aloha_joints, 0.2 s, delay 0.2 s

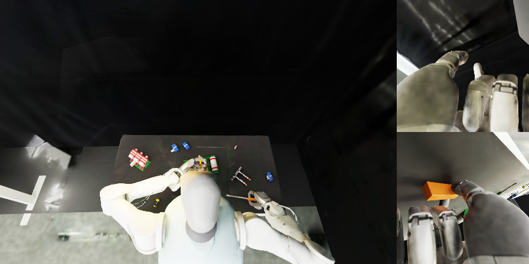R joints -60 -62 105 108 -114 -17 8, 234 -342 11, 14 45 -88, -97 23 -4, 11, tips -33 -86 198, -30 -102 197, -18 -76 102, 2 -77 94, 20 -85 82. L joints 66 -52 -4 115 -46 -28 3, 381 -45 246, -7 -99 -13, 96 -4 -26, 20, tips -45 85 194, -43 112 194, -20 77 100, 0 79 94, 18 86 83. Camera -91 25 1366, 54 -2 -84, -2 -100 1
[1.146, -0.903, -0.071, 1.999, -0.803, -0.487, 0.060, 0.21, -0.045, 0.085, 0.194, -0.043, 0.112, 0.194, -0.020, 0.077, 0.100, 0.000, 0.079, 0.094, 0.018, 0.086, 0.083, -1.040, -1.080, 1.840, 1.892, -1.991, -0.293, 0.142, 0.12, -0.033, -0.086, 0.198, -0.030, -0.102, 0.197, -0.018, -0.076, 0.102, 0.002, -0.077, 0.094, 0.020, -0.085, 0.082]

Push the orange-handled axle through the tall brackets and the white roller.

[1.148, -0.906, -0.071, 2.004, -0.804, -0.486, 0.055, 0.23, -0.044, 0.086, 0.194, -0.043, 0.112, 0.194, -0.021, 0.077, 0.100, 0.000, 0.079, 0.094, 0.018, 0.086, 0.083, -1.099, -1.065, 1.919, 1.933, -1.987, -0.266, 0.144, 0.00, -0.033, -0.086, 0.198, -0.030, -0.102, 0.197, -0.018, -0.076, 0.102, 0.002, -0.078, 0.094, 0.020, -0.085, 0.082]
